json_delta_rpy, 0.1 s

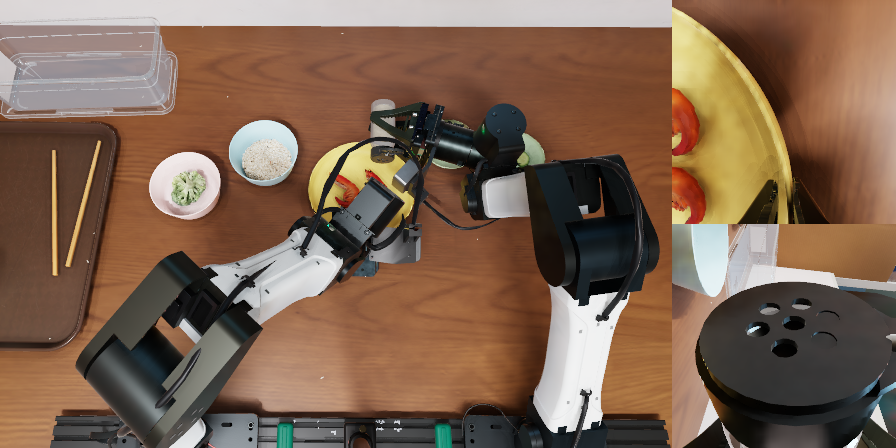R 465 -28 131, 29 96 1, -10 2 99, 37. L 310 -9 23, 39 -23 -89, -92 -2 -39, 6. Camera 61 35 790, 34 0 -94, 1 -100 0

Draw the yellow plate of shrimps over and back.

{"right": {"position": {"x": -0.4, "y": 0.2, "z": -0.1}, "grip": 0.00}, "left": {"grip": 0.03}}
